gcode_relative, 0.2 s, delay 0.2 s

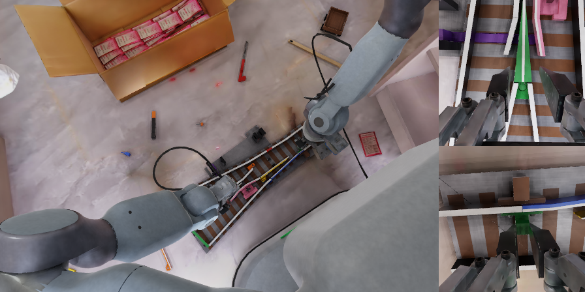R 228 -183 34, 1 0 -100, -6 100 0, 13. L 223 139 70, 2 -26 -97, -99 -11 1, 29. Camera 151 199 1089, 21 -14 -97, -55 -84 0

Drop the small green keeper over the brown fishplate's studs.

T1 G91 G1 X-0.3 Y-0.3 Z0.0 A0.0 B0.0 C0.0 S24.4
T2 G91 G1 X0.0 Y0.0 Z0.0 A0.0 B0.0 C0.0 S28.5
